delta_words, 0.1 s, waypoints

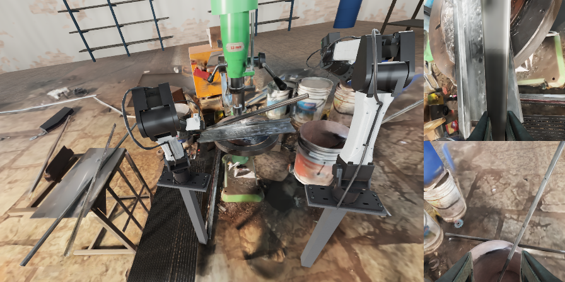R 573 315 778, 84 45 31, 26 17 -95, 38. L -120 477 695, 61 66 43, -7 59 -80, 13. Camera 569, -7 62 78, 99 12 0

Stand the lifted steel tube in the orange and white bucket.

R left 50 up 30 near 10 tipaway 1 ccw 7 open 1 L right 40 up 60 near 30 tipnear 3 ccw 2 tipright 12 close 13
